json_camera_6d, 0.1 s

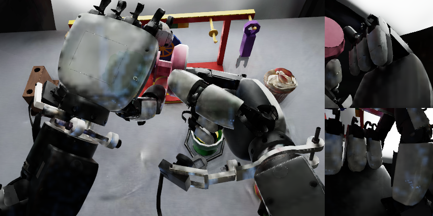R 21 -43 353, -54 -83 -11, -27 30 -92, 2, tips 44 86 64, 45 58 69, 27 74 5, 40 74 -9, 51 73 -27. L -3 -60 382, 83 -3 56, 17 -94 -30, 53, tips 33 -113 72, 35 -34 74, 12 -75 5, 24 -76 -10, 38 -78 -26. Camera 491, -5 -56 -82
{"right": {"position": [0.021, -0.043, 0.353], "rotation": [-0.797, 0.466, 0.383, -0.266, 0.299, -0.916], "gripper": 0.002, "thumb": [0.044, 0.086, 0.064], "index": [0.045, 0.058, 0.069], "middle": [0.027, 0.074, 0.005], "ring": [0.040, 0.074, -0.009], "little": [0.051, 0.073, -0.027]}, "left": {"position": [-0.003, -0.060, 0.382], "rotation": [-0.530, -0.346, 0.774, 0.173, -0.938, -0.300], "gripper": 0.053, "thumb": [0.033, -0.113, 0.072], "index": [0.035, -0.034, 0.074], "middle": [0.012, -0.075, 0.005], "ring": [0.024, -0.076, -0.010], "little": [0.038, -0.078, -0.026]}}

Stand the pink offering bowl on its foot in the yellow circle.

{"right": {"position": [0.021, -0.043, 0.353], "rotation": [-0.797, 0.466, 0.383, -0.266, 0.299, -0.916], "gripper": 0.000, "thumb": [0.044, 0.087, 0.064], "index": [0.045, 0.057, 0.069], "middle": [0.027, 0.074, 0.005], "ring": [0.040, 0.074, -0.009], "little": [0.051, 0.073, -0.027]}, "left": {"position": [-0.016, -0.060, 0.374], "rotation": [-0.535, -0.349, 0.769, 0.181, -0.937, -0.300], "gripper": 0.062, "thumb": [0.033, -0.113, 0.072], "index": [0.035, -0.033, 0.074], "middle": [0.012, -0.075, 0.005], "ring": [0.024, -0.076, -0.010], "little": [0.038, -0.077, -0.026]}}
